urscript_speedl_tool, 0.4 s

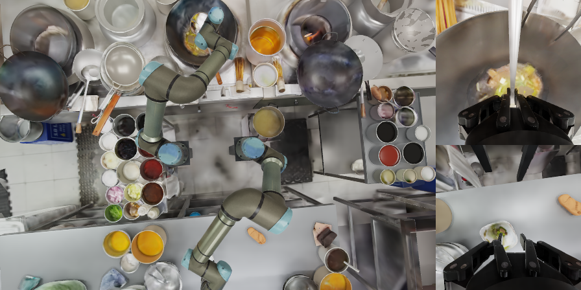R -17 1169 -637, 0 100 0, 100 0 -6, 45. L -43 1237 740, -20 96 19, -96 -16 -23, 11. Camera 1349, 3 100 4, 100 -3 0

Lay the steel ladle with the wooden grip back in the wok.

speedl(in_tool([0.000, 0.000, 0.000, 0.00, 0.00, 0.00]), a=5) # right
rq_move(122) # right
speedl(in_tool([0.005, -0.005, 0.028, 0.00, 0.00, 0.00]), a=5) # left
rq_move(255) # left
